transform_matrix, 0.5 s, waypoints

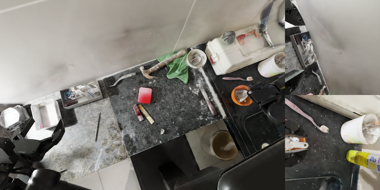R 207 -548 63, 10 -52 -85, -98 -18 0, 29. L 380 436 283, 76 -33 -57, -39 -92 0, 103. Camera 216 131 894, 20 -10 -97, -34 -94 2
right matrix: 0.157 -0.983 0.098 0.207 -0.834 -0.185 -0.519 -0.548 0.529 0.000 -0.849 0.063; gripper: 0.029
left matrix: 0.521 -0.394 0.757 0.380 -0.220 -0.919 -0.327 0.436 0.825 0.004 -0.566 0.283; gripper: 0.103

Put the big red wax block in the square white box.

right matrix: 0.155 -0.983 0.097 0.197 -0.836 -0.183 -0.517 -0.544 0.526 -0.001 -0.851 0.103; gripper: 0.044
